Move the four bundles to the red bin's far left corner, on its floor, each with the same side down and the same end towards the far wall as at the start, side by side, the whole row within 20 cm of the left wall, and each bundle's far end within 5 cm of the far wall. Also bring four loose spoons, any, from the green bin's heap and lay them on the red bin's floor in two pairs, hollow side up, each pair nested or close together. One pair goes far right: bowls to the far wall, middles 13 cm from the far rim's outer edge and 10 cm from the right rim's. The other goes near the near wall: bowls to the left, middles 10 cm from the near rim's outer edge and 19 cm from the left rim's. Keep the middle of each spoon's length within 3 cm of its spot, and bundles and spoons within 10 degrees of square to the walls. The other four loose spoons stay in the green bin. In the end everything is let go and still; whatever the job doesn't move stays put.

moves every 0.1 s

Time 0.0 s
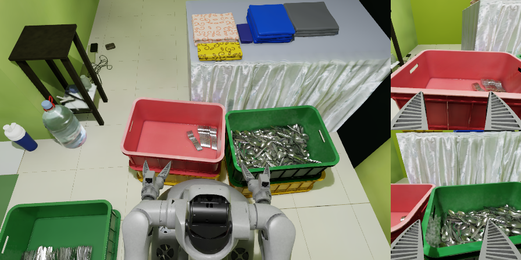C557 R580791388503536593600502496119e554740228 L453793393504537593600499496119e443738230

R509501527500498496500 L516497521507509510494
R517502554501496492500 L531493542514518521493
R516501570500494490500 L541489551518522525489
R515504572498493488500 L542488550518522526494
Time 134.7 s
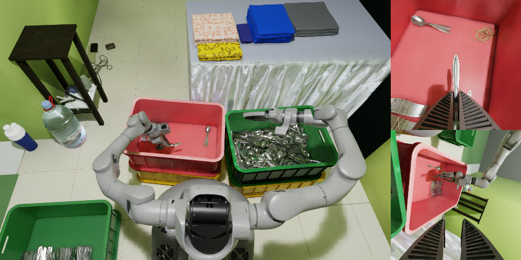C557 R566748435413539530454413480032e637708335 L458840440533594505512501401007e405728361

L458541493503517520500e508495512
L463536493502516518500e510494513
L480515501502509509500
Re500494499 L498503500
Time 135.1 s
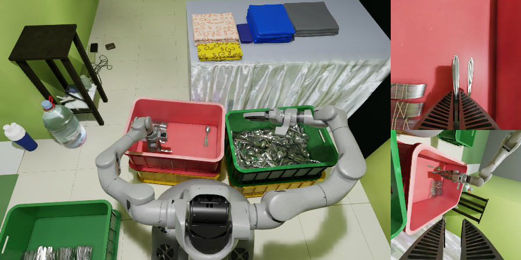C557 R566749434413539530454413480032e637708335 L445851440514599505494506400007e407727364

Re500494499 L502502497
R499494503 L502503495
L502503495
R501503499 L502503495
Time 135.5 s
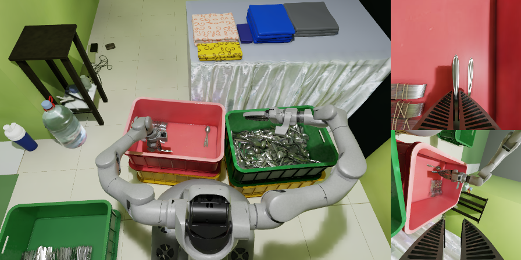C557 R566748435413538530455413480032e637706335 L445851439514599505493506400007e407727364

R501503499 L502502497
L501502498
hold
hold
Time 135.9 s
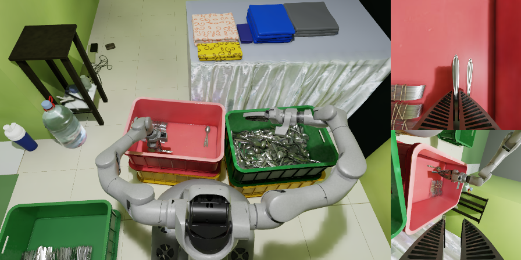C557 R566748435413539530455413480032e637706335 L445851439515599504494505400007e407727364

hold
hold
L499508493
L498516487499500499500
L498520483
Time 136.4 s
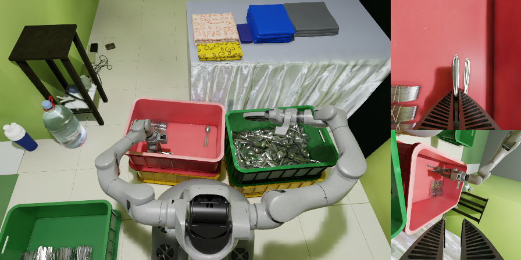C557 R566748435413539530455413480032e637706335 L445855436515599504494505400007e407728363

L497520484
L498517489
L500515493e503501503
L501512497e505500506
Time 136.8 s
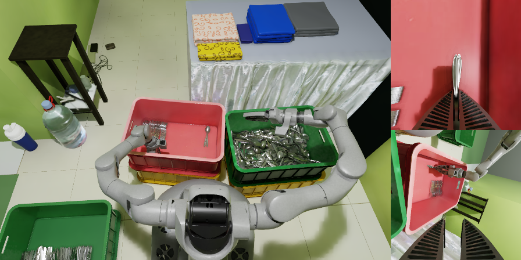C557 R566748435413539530455413480032e637706335 L444862432515599503494504400007e407730362

L501506504
L502503503
L502502500
L502501499499500499516
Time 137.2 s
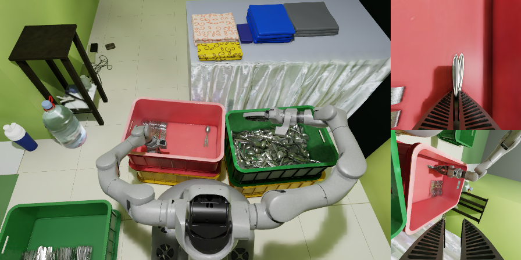C557 R566748435413539530455413480032e637706335 L444863433516599503494504400010e407730363

L502501499499500499516
L501501499500500500510
hold
hold
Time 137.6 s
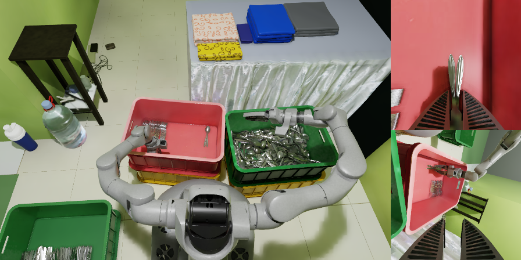C557 R566748435413539530455413480032e637706335 L444863432516599503494504400022e407730363

hold
hold
L498482500500500500507
L497463500500500500507
L494453503500500500512
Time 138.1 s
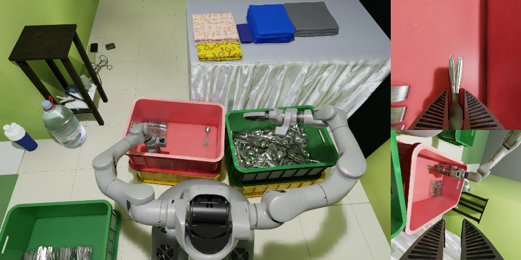C557 R566748435413539530455413480032e637706335 L443855432516599503494504400030e405726362

L491452504500500500509
L481454508500500500518
L472456512500500500515
L482473509501500500508e496481498
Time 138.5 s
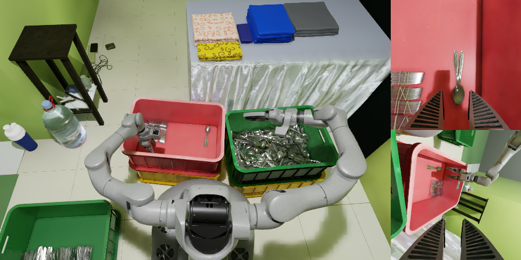C557 R566748435413539530455413480032e637706335 L436839435515599502494503400049e401718359

L495490505e499489500
L501495504
L502497502
L502498501
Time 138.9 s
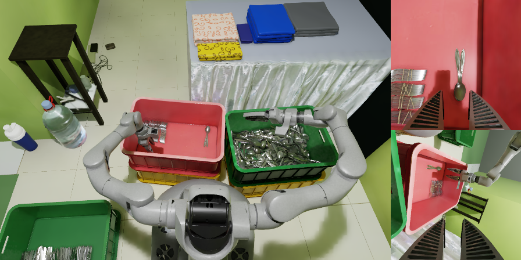C557 R566748435413539530455413480032e637706335 L435837436515599503494504400049e400716359

L502499501
L502499500
hold
hold
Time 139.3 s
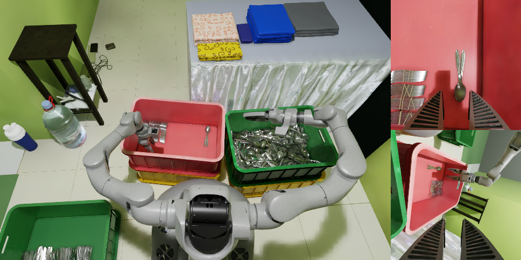C557 R566748435413539530455413480032e637706335 L435837436516599503494504400049e401716360

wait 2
L502525497499500501500
L503549494498500503500
L504559489496500504500
L505555491497500504500
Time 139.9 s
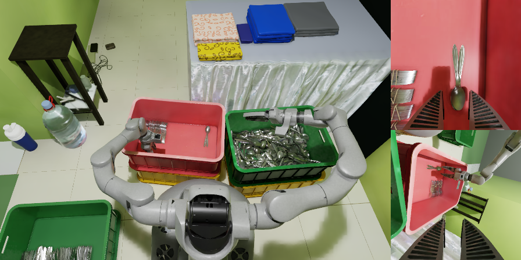C557 R566748435413539530455413480032e637706335 L436853434512599501495501400049e405723363

L503540495
L502527496
L500517499
L499513498e507502506
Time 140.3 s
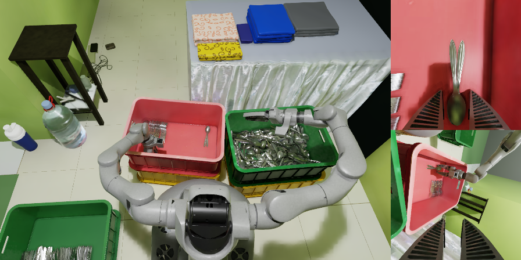C557 R566748435413539530455413480032e637706335 L436864433511599500494500400049e410728366

L499507499e505499505
L500499504
L501499502500500500495
L500501500500500500495
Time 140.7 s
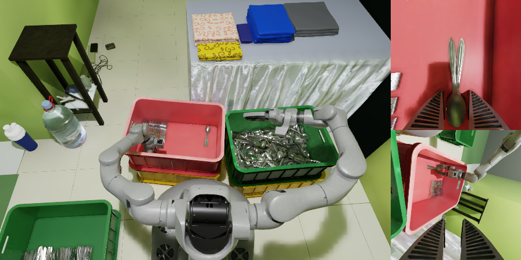C557 R566748435413539530455413480032e637706335 L436865433510599500494500400046e411728367

L500501500500500500494
L500501500500500500494
L500501499500500500494
L501500499500500500494
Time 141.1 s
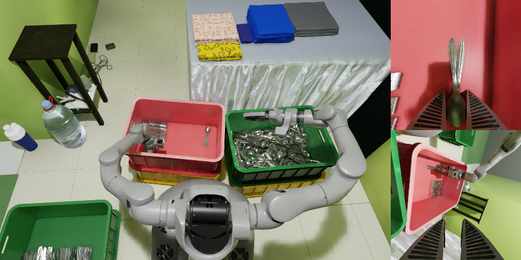C557 R566748435413539530455413480032e637706335 L436865433510599500494501400035e411728367

L500500499500500500494
L499501499500500500494
L499501500500500500494
L499500500500500500495
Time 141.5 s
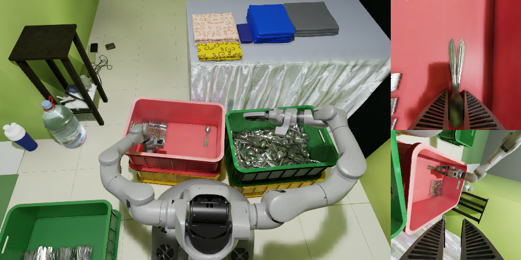C557 R566748435413539530455413480032e637706335 L436865433511599500494501400027e411728367

hold
hold
hold
L497500500
L493500500
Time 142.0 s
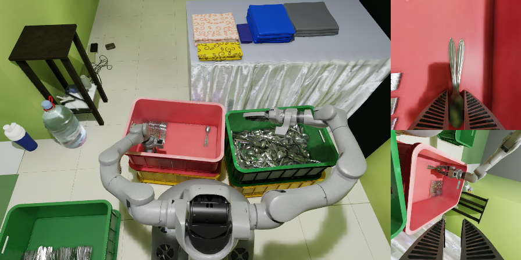C557 R566748435413539530455413480032e637706335 L436865433511599500494501400027e411728367

L490500500500501500500
L489500500500502500500
L489500499
L487500499499502501500
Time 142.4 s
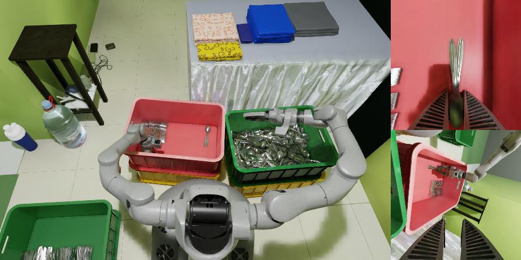C557 R566748435413539530455413480032e637706335 L433865433511599500492501400027e410727367

L491500499
L497500500
L499500500500500500520
L499500500500500500520
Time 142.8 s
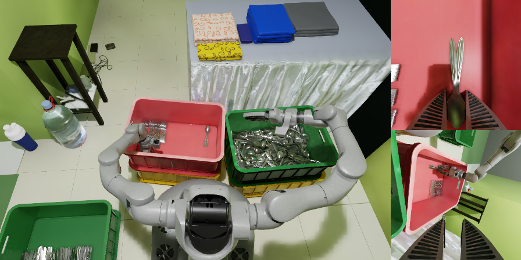C557 R566748435413539530455413480032e637706335 L431865433511599499491500400039e410727367

L499500500500500500512
hold
hold
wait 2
L500480501
